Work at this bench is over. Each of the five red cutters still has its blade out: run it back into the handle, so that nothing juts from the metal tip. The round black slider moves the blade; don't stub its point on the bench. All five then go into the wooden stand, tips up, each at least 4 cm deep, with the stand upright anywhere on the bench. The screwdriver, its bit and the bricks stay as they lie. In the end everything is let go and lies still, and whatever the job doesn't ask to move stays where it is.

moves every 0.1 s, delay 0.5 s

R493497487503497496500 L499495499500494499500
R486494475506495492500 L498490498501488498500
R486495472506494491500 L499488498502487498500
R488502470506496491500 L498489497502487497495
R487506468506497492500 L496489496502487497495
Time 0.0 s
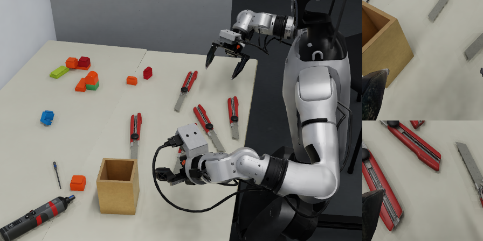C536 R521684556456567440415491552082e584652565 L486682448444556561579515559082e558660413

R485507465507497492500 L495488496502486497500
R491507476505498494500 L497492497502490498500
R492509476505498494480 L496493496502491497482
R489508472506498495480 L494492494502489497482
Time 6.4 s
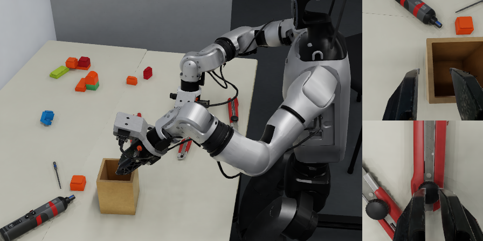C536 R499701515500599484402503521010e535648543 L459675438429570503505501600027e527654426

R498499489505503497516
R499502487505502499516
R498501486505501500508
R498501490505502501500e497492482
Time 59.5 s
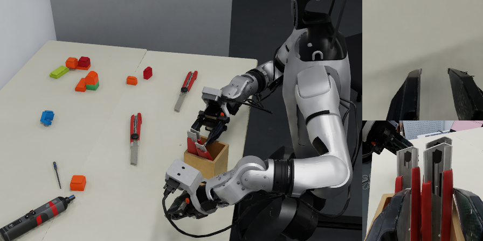C536 R503677465454513412412508547036e556673540 L486692423435570530542500591023e560650409

R515485526
R509491523501507496500
R503498523504514493500
R495506526506519491500
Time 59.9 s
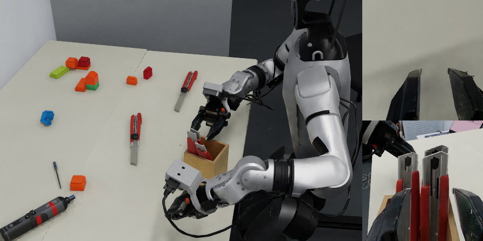C536 R504673469454513412412507547036e557672543 L486692423435570530542500591023e560650409

R488511528507520490500
R479516529507520490500
R474518530507519489500
R480515521505513492500
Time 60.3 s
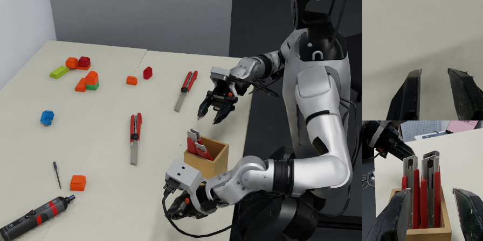C536 R508670478448517416416509554036e561670549 L486692423435570530542500591023e560650409

R478516520505513492500
R474518522505514492500
R474516521505514493500
R473518521505514492495
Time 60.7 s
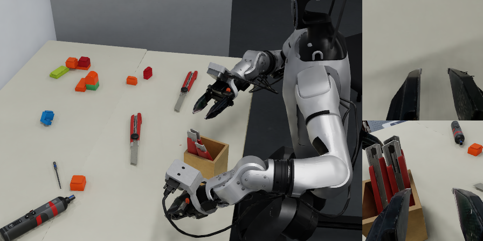C536 R501674488432530434434512574036e561670549 L486692423435570530542500591023e560650409

R470519521506515492495
R472519520505514492500
R471520520506515492500
R469521520506516492500
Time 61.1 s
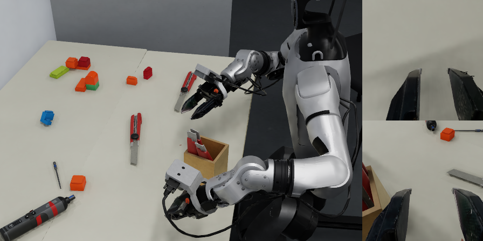C536 R494679494425539446446512584036e558670547 L486692423435570530542500591023e560650409

R473518518506514493500
R476518518506514493500
R478515517506513494500
R480513514505512494500
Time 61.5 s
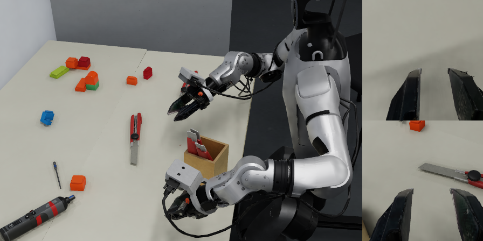C536 R485684499422547459459511591032e553670543 L486692423435570530542500591023e560650409

R483511513505510495500
R489507510503507497500
R491505508503507498500
R491504507503507498500
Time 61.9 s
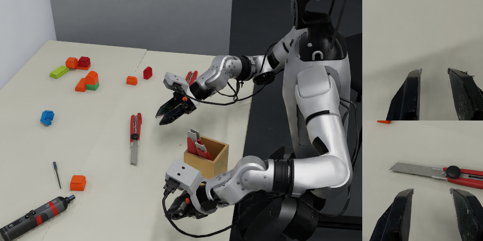C536 R477689502421555473474509596032e548669538 L486692423435570530542500591023e560650409

R490504506503507498500
R491504507504507498500
R491504507504507498500
R491504506504507498500
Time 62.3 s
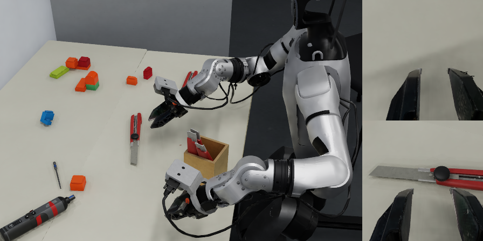C536 R473692505422560483483507598032e544667534 L486692423435570530542500591023e560650409

R492503506503506498500
R495501506502504499500
R497499505
R498498503
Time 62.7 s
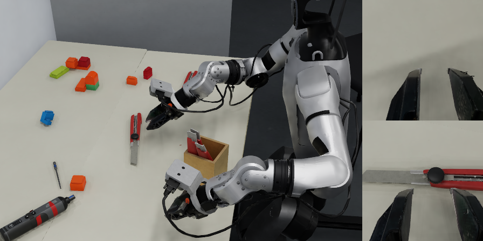C536 R471694505423563489490504599032e542666531 L486692423435570530542500591023e560650409

R498498503
R498498503
R498498502
R499499501
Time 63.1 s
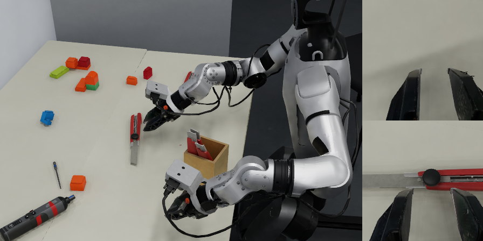C536 R470695506424565494495503600032e541665529 L486692423435570530542500591023e560650409

R499499501
hold
hold
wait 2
R491507499500500500483
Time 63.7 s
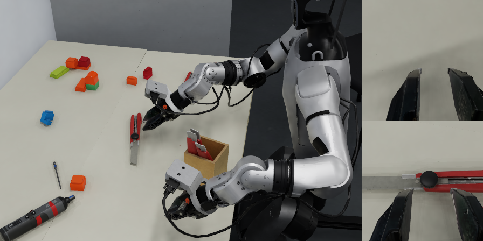C536 R469695506424565495495502600032e540665529 L486692423435570530542500591023e560650409

R482514497500500500483
R482519498501500500485
R487521498501500499493
R496521502501500498500
R503521503501500496500
R508520505502499495500
R512524507503499492500
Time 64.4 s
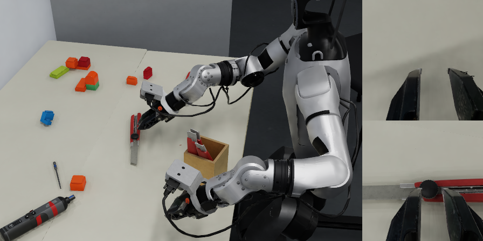C536 R464698505424564495496503600013e538663527 L486692423435570530542500591023e560650409

R513523518503499492500
R512522531502500492500
R512521538502500492500
R513522540502501491500
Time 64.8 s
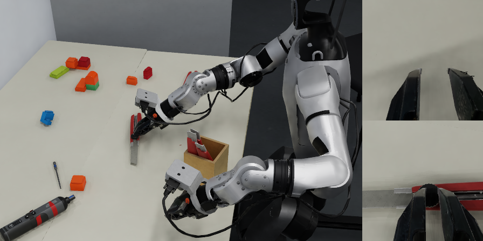C536 R462702506424564496497503600010e537661525 L486692423435570530542500591023e560650409

R514522540502501491500
R514523539502501491500
R514523531501501492500
R514523524501501492500
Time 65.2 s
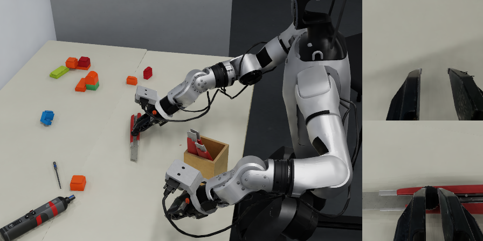C536 R462702515423564495495502600010e538661530 L486692423435570530542500591023e560650409

R513520517501501492500
R513519514501501492500
R506502506500501496500
R500485501499500501500
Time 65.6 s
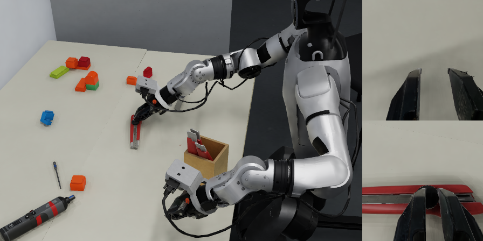C536 R461702525423564495495502600010e538660535 L486692423435570530542500591023e560650409

R510482501499500497534
R517478497498500494534
R515486494498499494520
R509495495498499496500
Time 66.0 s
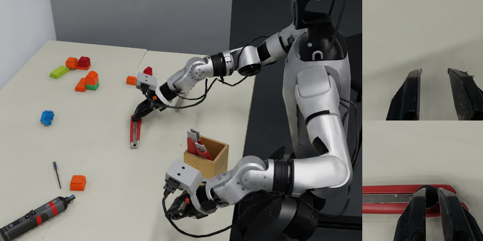C536 R462702528424565495495502600010e539660537 L486692423435570530542500591023e560650409

R504500499
R502501500
R502501500
hold
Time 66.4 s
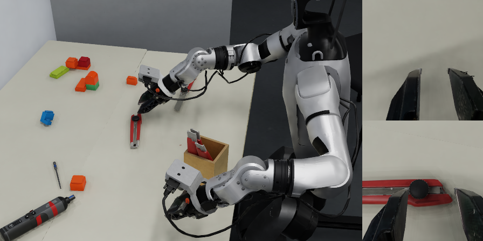C536 R466696528427569496495501600042e540659540 L486692423435570530542500591023e560650409

hold
hold
hold
R491509497
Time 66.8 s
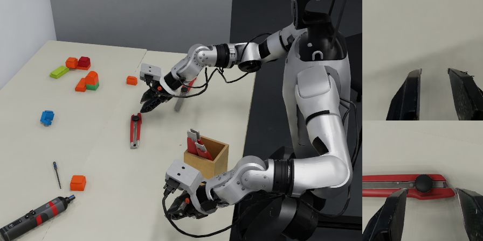C536 R466695528428569496495501600042e540659540 L486692423435570530542500591023e560650409

R482518494
R482523496501501500495
R489523503503501500495
R495515505503501500490
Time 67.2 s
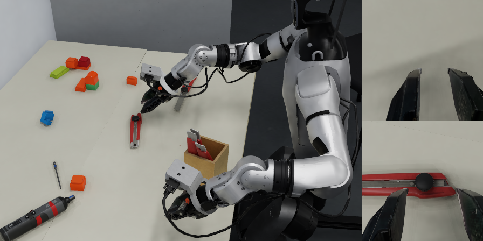C536 R467696528428570495495502600042e539659539 L486692423435570530542500591023e560650409

R497507503503500501492
R499502501503499501475
R500502499502499500479
R500502499502499500489
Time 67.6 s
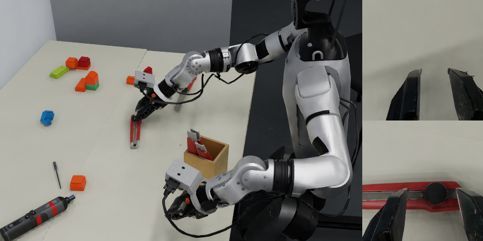C536 R462702526429570494497505600038e536657535 L486692423435570530542500591023e560650409

R500502500502499500489
R501501499502498499489
hold
R501495499
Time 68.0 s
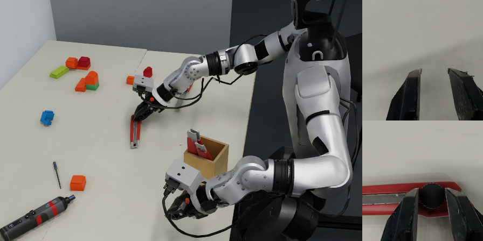C536 R461704527428570496498504600021e536657533 L486692423435570530542500591023e560650409

R501488500
R513482495501501498490
R524478490500504497490
R532476483499504496490
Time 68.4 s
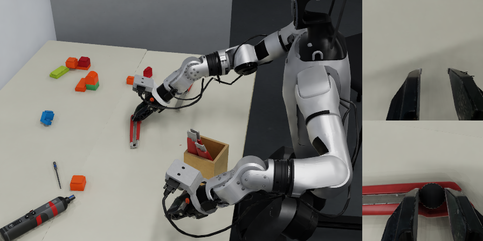C536 R461704526428569495497504600021e536657533 L486692423435570530542500591023e560650409

R520479487
R522483493499502500490
R529487495499503500490
R537487494498504501490
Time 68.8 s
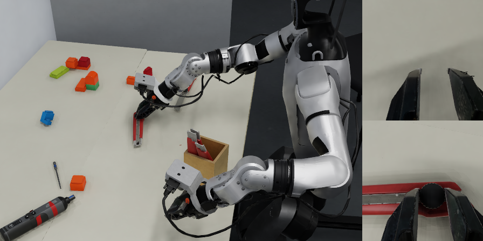C536 R468700526432574500500499600021e538659536 L486692423435570530542500591023e560650409

R525486494498503502490
R526489500498503503490
R531493504499504503490
R539496504498505503490
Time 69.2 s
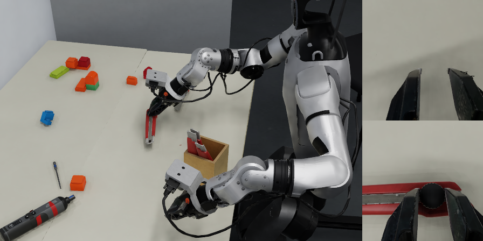C536 R476697524435576504503497600021e543664537 L486692423435570530542500591023e560650409

R526493502498503503490
R524499505498505505490
R527508509497508507490
R530511512498510508490
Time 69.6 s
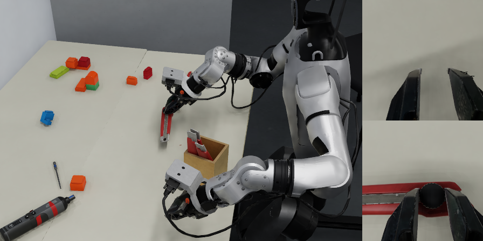C536 R488696524435575507507497600021e550671536 L486692423435570530542500591023e560650409

R515510506499506507490
R503513500499502505490
R499512499
R501511500
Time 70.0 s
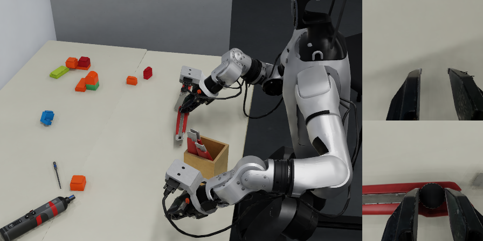C536 R499697526433574510514500599021e561676536 L486692423435570530542500591023e560650409

R501506499
R502505500
R502503500
R502503500
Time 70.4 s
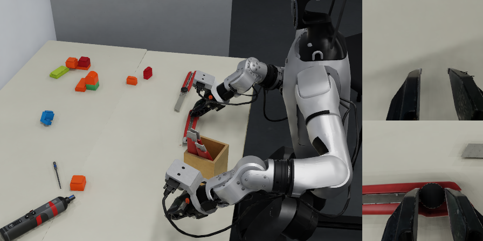C536 R502702528429570513519501598021e570679537 L486692423435570530542500591023e560650409

R502502500499500500523
R502502500499500500523
R502501500500500500515
hold
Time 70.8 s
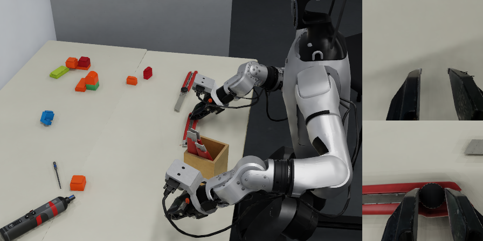C536 R502703528429569513519501598021e571679538 L486692423435570530542500591023e560650409

R501485500
R500470500
R500474497499492497500
R501487495499483494500
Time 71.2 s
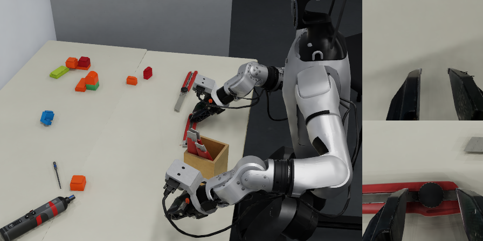C536 R502703528429569513519502598042e571679538 L486692423435570530542500591023e560650409

R502498495501478492500
R502500491501477492500
R502500488501477492500
R501499487501477492500e485479526
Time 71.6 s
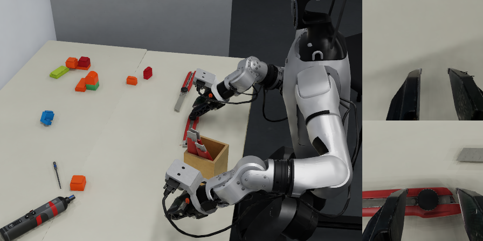C536 R502696528428569512518501598042e568678538 L486692423435570530542500591023e560650409

R501499486502477492500e483475526
R501501484502478492500
R501501481502478491500
R501500485504479491500
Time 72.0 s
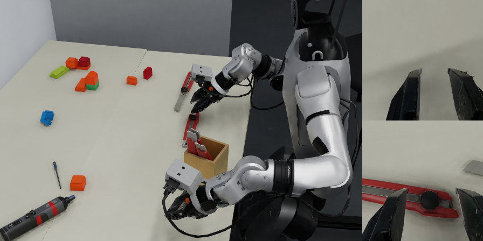C536 R502695526433574497492497600042e563674544 L486692423435570530542500591023e560650409

R500499489506480492500e477472510
R500500490507480492500e478469509
R499500490508481492500
R499500487507481491500
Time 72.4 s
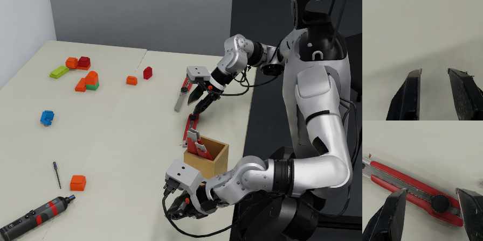C536 R501693521442580482464495593042e556666551 L486692423435570530542500591023e560650409

R498500492509482491500
R497499493509482492500e478464496
R496500495510483492500e479462494
R496501494509483491500
